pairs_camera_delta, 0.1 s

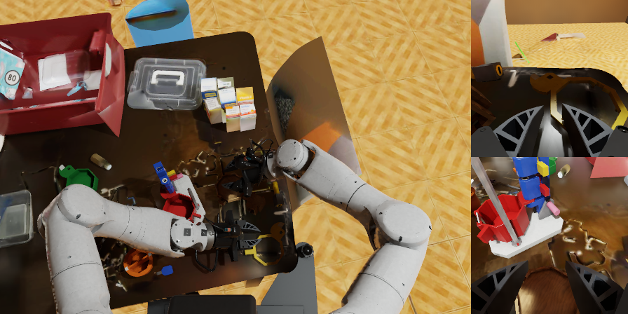R -21 64 1151, -75 22 62, 7 -91 41, 43. L 66 241 1162, 87 8 49, 12 92 -38, 31. Camera 1194, -1 -38 -92

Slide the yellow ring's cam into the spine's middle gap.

R: grip=-1 | L: position x=+11 y=+3 z=+5 rotation rx=+0.0 ry=+0.1 rz=+0.1 grip=-1
